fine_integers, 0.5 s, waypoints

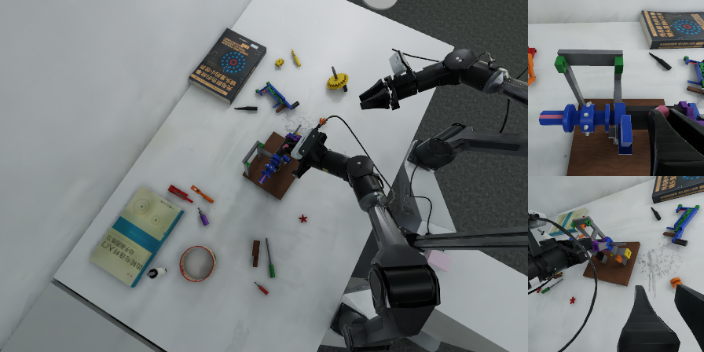R 274 -249 200, 68 51 -53, 27 -84 -47, 33. L 392 -40 151, 83 -8 -56, -9 -100 2, 10. Camera 321 237 876, 13 -22 -97, -87 -49 0
27427,-24868,20049,-23400,-730,-10656,3339,39220,-3979,15057,27207,-1067,14540,974

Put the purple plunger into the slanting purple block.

27475,-24867,20071,-23392,-689,-10653,3330,39189,-4059,14731,27207,-1067,14540,2540
